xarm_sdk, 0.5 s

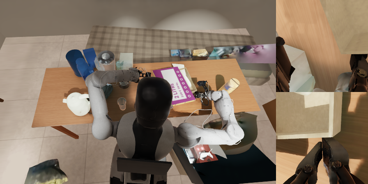R 434 -445 20, 41 45 -79, 35 -88 -32, 0. L 553 72 56, 50 -18 -85, -86 6 -51, 88. Camera -194 46 1203, 46 1 -89, 7 -100 2
right.set_servo_cartesian([433.8, -444.5, 19.9, -157.8, -31.1, 10.0])
right.set_gripper_position(0)
left.set_servo_cartesian([553.2, 71.7, 56.0, -148.9, -7.0, -98.5])
left.set_gripper_position(623)

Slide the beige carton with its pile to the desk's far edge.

right.set_servo_cartesian([446.9, -447.9, 23.8, -157.7, -31.7, 8.8])
right.set_gripper_position(2)
left.set_servo_cartesian([574.9, 62.4, 59.2, -147.4, -8.1, -98.5])
left.set_gripper_position(622)
